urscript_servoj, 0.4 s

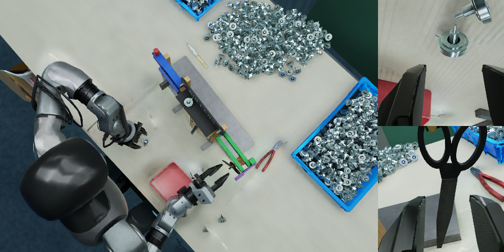R joints 5 -17 16 -8 28 -23 -15, 285 -192 85, 99 -12 0, -12 -95 -29, 28. L joints -79 64 -78 -40 77 -56 -32, 172 51 51, 15 -34 -93, 92 38 1, 37. Camera 201 -133 1013, 11 12 -99, 72 -69 0
servoj([0.0909, -0.2933, 0.2756, -0.1447, 0.4920, -0.4051, -0.2551]) # right
rq_move(167) # right
servoj([-1.3838, 1.1106, -1.3652, -0.6950, 1.3367, -0.9845, -0.5650]) # left
rq_move(140) # left

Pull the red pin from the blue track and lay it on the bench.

servoj([-0.0020, -0.2872, 0.2468, -0.0793, 0.5770, -0.3822, -0.2229]) # right
rq_move(181) # right
rq_move(136) # left
